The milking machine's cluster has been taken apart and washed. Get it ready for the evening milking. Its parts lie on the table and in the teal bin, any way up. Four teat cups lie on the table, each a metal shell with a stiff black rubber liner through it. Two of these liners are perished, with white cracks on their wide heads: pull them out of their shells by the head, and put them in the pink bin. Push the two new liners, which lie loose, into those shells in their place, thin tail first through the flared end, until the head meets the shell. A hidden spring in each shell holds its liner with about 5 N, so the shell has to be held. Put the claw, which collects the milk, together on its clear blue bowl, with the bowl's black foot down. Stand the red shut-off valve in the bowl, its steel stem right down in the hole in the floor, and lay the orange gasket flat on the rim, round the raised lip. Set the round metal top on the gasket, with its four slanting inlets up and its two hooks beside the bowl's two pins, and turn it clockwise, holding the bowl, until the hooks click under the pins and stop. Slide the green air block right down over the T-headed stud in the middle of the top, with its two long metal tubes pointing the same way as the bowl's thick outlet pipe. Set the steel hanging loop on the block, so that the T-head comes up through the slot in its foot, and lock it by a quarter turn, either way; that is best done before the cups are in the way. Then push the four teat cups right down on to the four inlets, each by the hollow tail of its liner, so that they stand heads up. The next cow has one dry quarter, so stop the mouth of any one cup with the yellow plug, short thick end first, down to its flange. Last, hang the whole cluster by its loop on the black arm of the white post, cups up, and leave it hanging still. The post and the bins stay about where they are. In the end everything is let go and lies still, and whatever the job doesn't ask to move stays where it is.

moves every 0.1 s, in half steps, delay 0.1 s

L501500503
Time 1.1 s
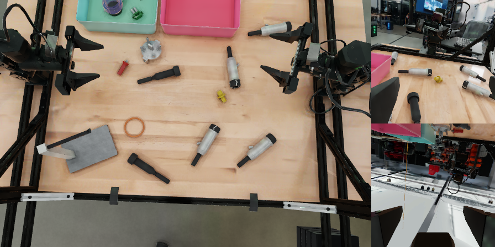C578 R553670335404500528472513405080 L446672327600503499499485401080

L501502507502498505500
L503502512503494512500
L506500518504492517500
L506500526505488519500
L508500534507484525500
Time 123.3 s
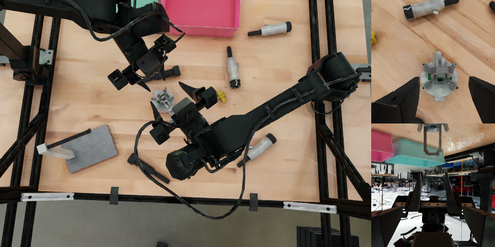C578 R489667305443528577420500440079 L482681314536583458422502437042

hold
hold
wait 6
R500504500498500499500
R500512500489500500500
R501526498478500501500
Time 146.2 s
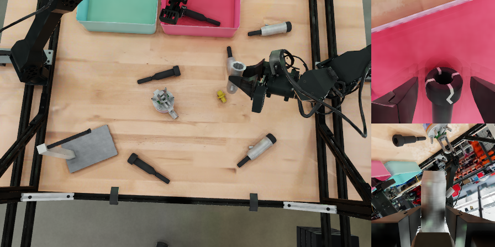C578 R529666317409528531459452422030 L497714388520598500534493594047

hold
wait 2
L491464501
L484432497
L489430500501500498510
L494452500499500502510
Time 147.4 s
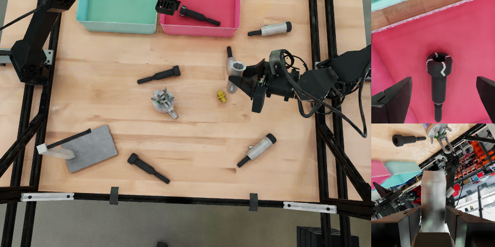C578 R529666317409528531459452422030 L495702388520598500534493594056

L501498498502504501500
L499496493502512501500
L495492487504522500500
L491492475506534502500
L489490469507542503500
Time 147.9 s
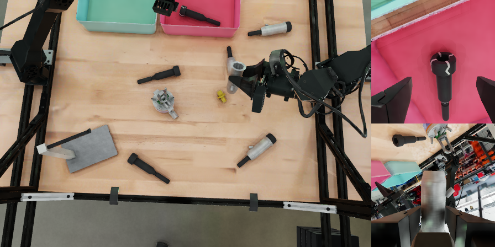C578 R529666317409528531459452422030 L494700385519598500547491588056

L489488465510550502500
L485488463510556502500
L484488461511560505500
L483486463512562503500
L481488462510560502500
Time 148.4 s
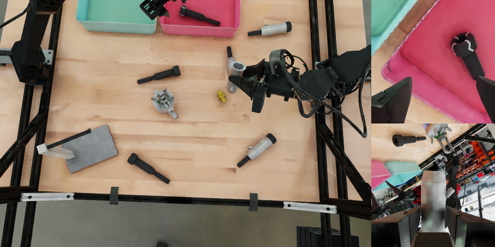C578 R529666317409528531459452422030 L491697376517598497583487555056

L481486464510558502500
L482490466510554502500
L483492469508548501500
L485494474506540502500
L488496482504530502500
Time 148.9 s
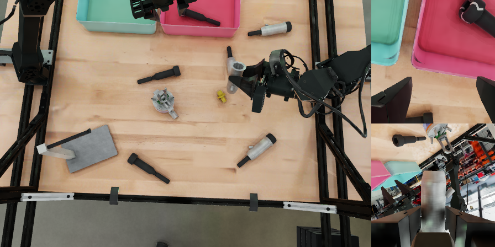C578 R529666317409528531459452422030 L486694370515599496598486516056

L492498488502518501500
L498500495502508501500
hold
hold
hold
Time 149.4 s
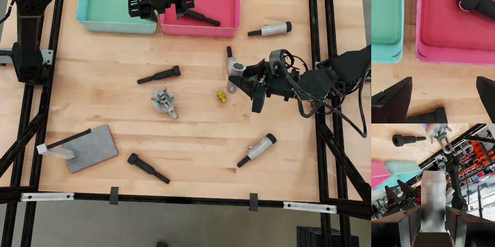C578 R529666317409528531459452422030 L485694368515599495599486505056

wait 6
L499500497500502500500
L502504490503512499500
L507510479504526502500
L511510468506542500500
L515512459508552501500
L514516452508560501500
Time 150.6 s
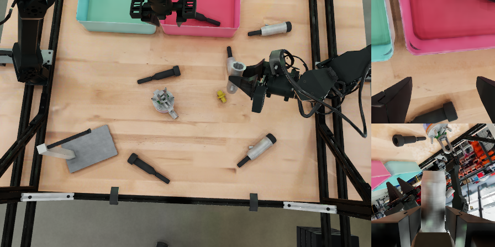C578 R529666317409528531459452422030 L486695363513599495598486484056

L516518446511566500500
L515518443511570500500
L513522443511572500500
L511520442511572500500
L508520445509568499500
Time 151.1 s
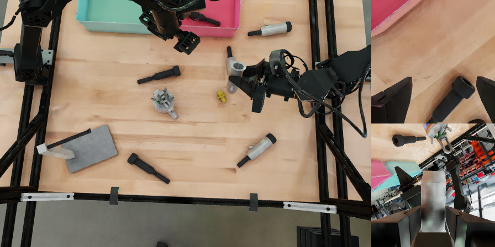C578 R529666317409528531459452422030 L490700350510599495572489431056

L507518448509564499500
L503516451508556501500
L504512460506546500500
L501508472504536500500
L503504484503522499500
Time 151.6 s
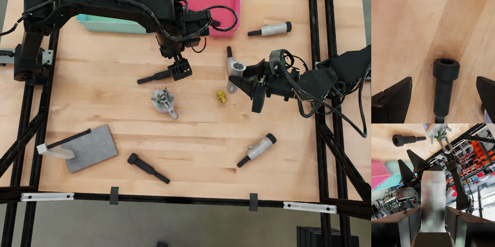C578 R529666317409528531459452422030 L492704339508600496530493405056

L501502492501508498500
hold
hold
hold
hold
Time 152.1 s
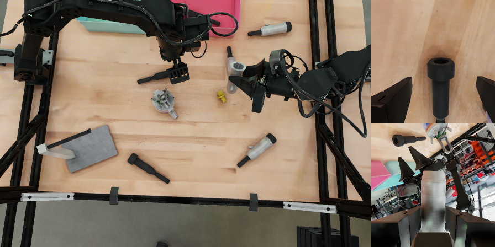C578 R529666317409528531459452422030 L492705338509600496524494403056

L502510501
L504522500
L504530500
L503534499
L501522498
L501522498
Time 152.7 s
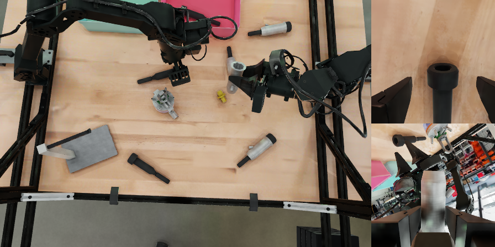C578 R529666317409528531459452422030 L493710338509600496524494403056

L503524499
L503532497
L503532497499500502500
L503522499
L503508499499500502460
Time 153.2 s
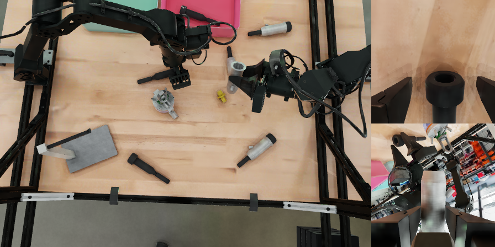C578 R529666317409528531459452422030 L493716337508600496524494403056

L501502498500500500460
L500502500500500500460
L497502501500500500467
L500500500500500500467
L498502499500500500467
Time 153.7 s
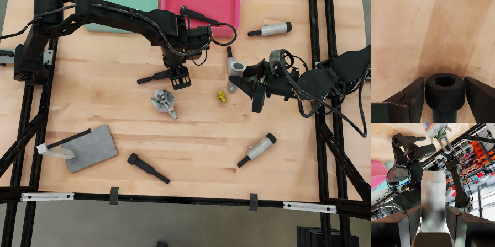C578 R529666317409528531459452422030 L493716337508600496524494403034

L500456500
L498410499
L498406499
L496424498
L498464499
L498488499
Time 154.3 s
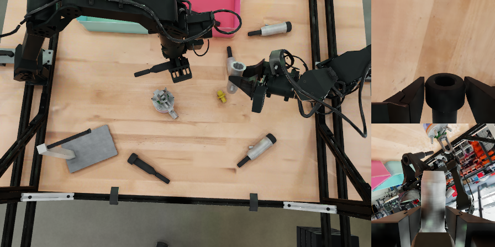C578 R529666317409528531459452422030 L493700337508600496524494403034

hold
hold
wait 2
L510494502502498496490
L534482506504494484490
L569458512510490467490
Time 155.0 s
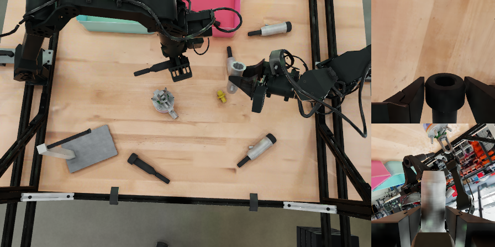C578 R529666317409528531459452422030 L495699338510599496525494403034

L593434516514486452490
L611400519513480438490
L619370517511476429490
L612346517509474423490
L597328517505472422490
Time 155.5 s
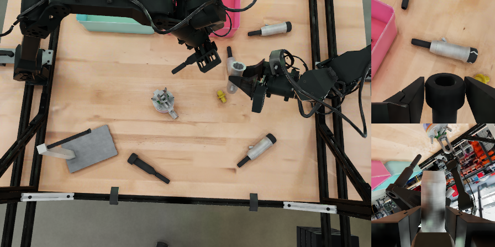C578 R529666317409528531459452422030 L520678342554583511536489407034

L575322512500474424490
L553328509496478431490
L533348510494482441490
L517380507493486454490
L507426503495490472490
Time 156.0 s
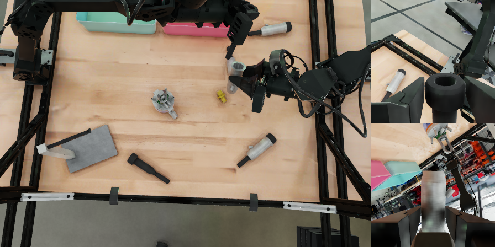C578 R529666317409528531459452422030 L537638344588540525540465415034

L502468501498496488490
L498492499
hold
hold
hold
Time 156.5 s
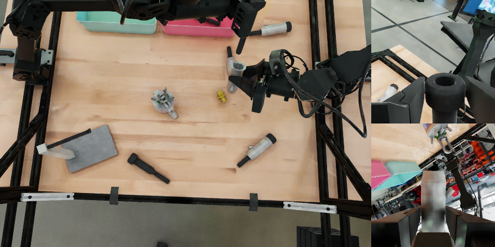C578 R529666317409528531459452422030 L538632344590533528540461417034

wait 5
L497494486499500497490
L495480461499502493490
L493478449499504493490
L495490472
L498500495
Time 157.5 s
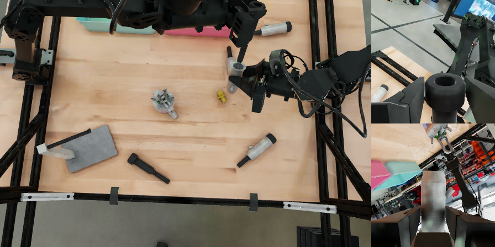C578 R529666317409528531459452422030 L537629337592529526536459416034

hold
hold
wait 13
L502510494
L503530482
L501558466
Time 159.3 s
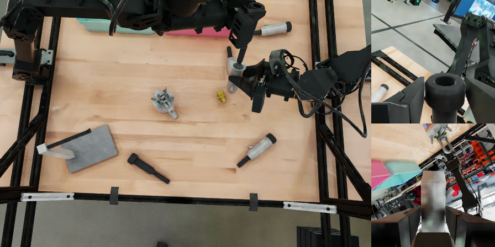C578 R529666317409528531459452422030 L537630337592530526537459416034

L495576455
L490582452
L486568461
L487542475
L495518491
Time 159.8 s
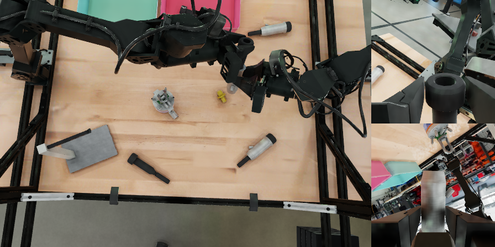C578 R529666317409528531459452422030 L534647326592529526536459416034

L497504497
hold
L500504500
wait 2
L501504498
hold
L498512495
L498520488
L499518491
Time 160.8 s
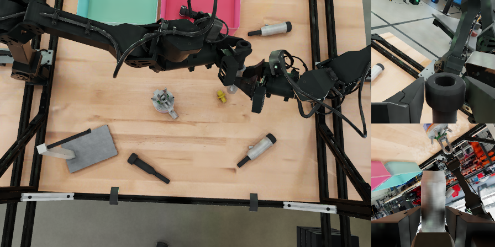C578 R529666317409528531459452422030 L534648325592528526536458417034

L499522491
L498524490
L499520491
L499518493
L498520490
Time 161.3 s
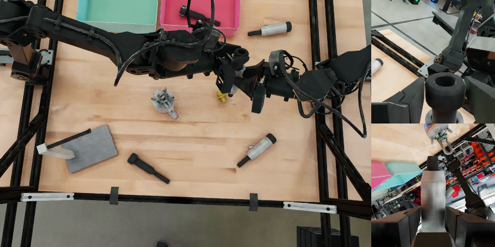C578 R529666317409528531459453422030 L533653323592528526536458417034

L499524491
L500518489
L499522491
L499518493
L498516495
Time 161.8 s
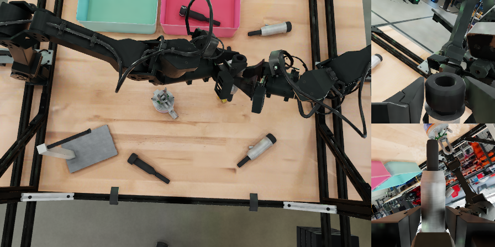C578 R529666317409528531459453422030 L533656321592528526536458417034

L499518493
L499518491
L499518493
L499520493
L500516494
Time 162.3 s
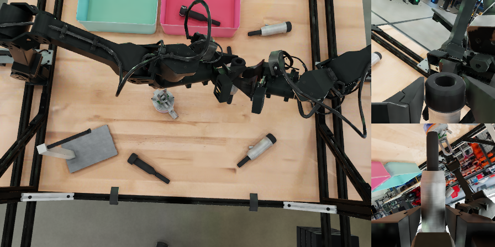C578 R529667317409529530459453422030 L532658320593527527536458417034

L499518493
L499520493
L500516496
L500516496
L500516494
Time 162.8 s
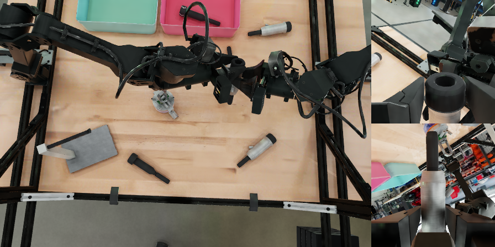C578 R529667316409529530459453422030 L532658319593526527536457417034

L499510497
R501496503 L500502500
L502506501
L501508498
L499508497
L499508497
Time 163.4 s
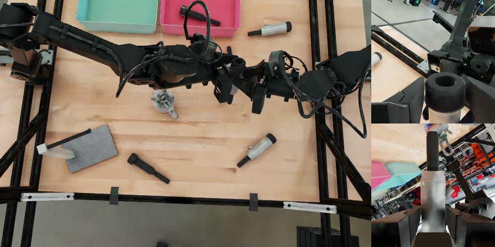C578 R530667317409529530459453422030 L532658320593526527536457417034

L499510497
L499510497
L499510497
L499510497
L502508496
L502510496
L499508497
L499508497
L499510497
L501510498499500502526
L499510497499500502526
L499508497499500502522
R498506499 L502500496500500500505
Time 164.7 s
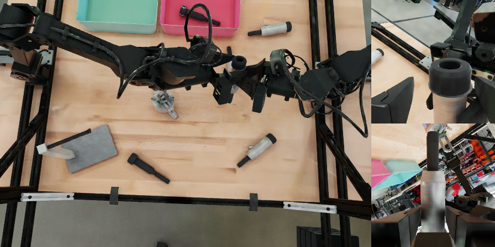C578 R530665317409527531459452422030 L532660319592529527537459417055

R498504499
hold
hold
L480486500
L460466503
